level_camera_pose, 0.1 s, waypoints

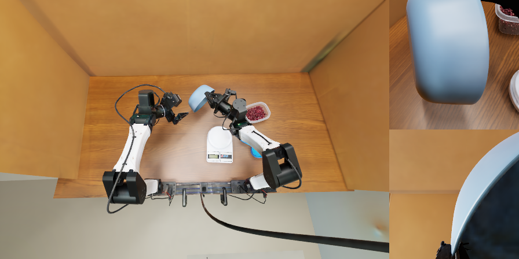R 58 642 407, -74 4 68, 1 100 -4, 4. L -70 656 347, 76 46 46, 51 2 -86, 95. Camera 898, 0 95 33, 100 1 0
R515661352426504568501600496004 L483664337576546546551502414095

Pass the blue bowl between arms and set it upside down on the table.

R514662353427504568502600496000 L483664337575546547552502415095
